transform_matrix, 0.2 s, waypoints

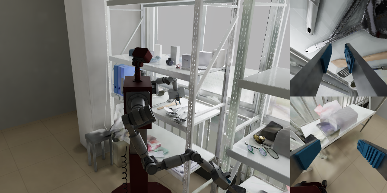R 516 -390 -106, 74 -3 -67, -3 -100 2, 74. L 357 503 61, 22 28 -93, -98 5 -22, 26. Base. Head 50 46. Camera -24 -1387 825, 4 94 -34, 100 -4 0
right matrix: 0.675 -0.025 0.738 0.516 -0.004 -1.000 -0.030 -0.390 0.738 0.018 -0.674 -0.106; gripper: 0.074
left matrix: 0.011 -0.975 0.221 0.357 -0.959 0.053 0.279 0.503 -0.284 -0.215 -0.934 0.061; gripper: 0.026
base: 0.000 0.000 0.000
head: 0.868 0.798

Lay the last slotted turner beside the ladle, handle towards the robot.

right matrix: 0.675 -0.026 0.737 0.517 -0.004 -1.000 -0.031 -0.390 0.738 0.018 -0.675 -0.106
left matrix: -0.202 -0.952 0.229 0.366 -0.916 0.267 0.301 0.464 -0.347 -0.149 -0.926 0.063; gripper: 0.025
